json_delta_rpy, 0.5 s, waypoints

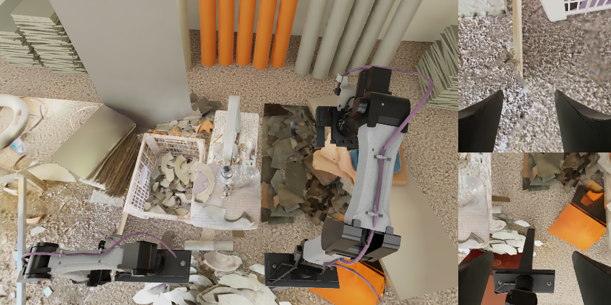R 274 -271 814, 43 2 -90, 0 -100 -2, 87. L 107 492 191, 84 4 -54, -11 -96 -24, 56. Camera -123 7 1436, 50 0 -86, 3 -100 1

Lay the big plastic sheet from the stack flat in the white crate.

{"right": {"position": {"x": 0.0, "y": 0.0, "z": 0.1}}, "left": {"position": {"x": 4.2, "y": 9.6, "z": -13.7}, "rotation": {"roll": 3.1, "pitch": -3.6, "yaw": 1.0}}}
